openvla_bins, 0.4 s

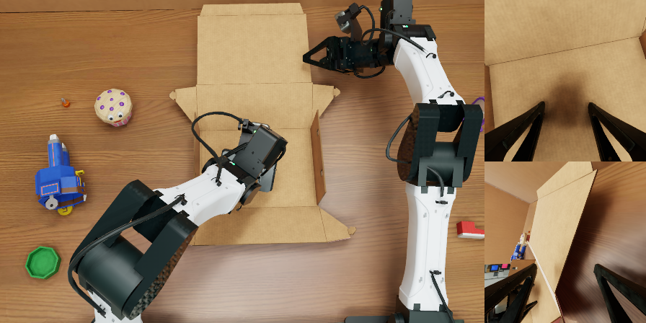R 164 -223 981, -83 -1 56, 56 -7 82, 80. L 16 8 943, 8 -14 99, 98 17 -6, 59. Camera 902, 0 -35 -94

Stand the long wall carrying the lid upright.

118 128 126 129 128 128 232 128 128 128 127 128 128 174
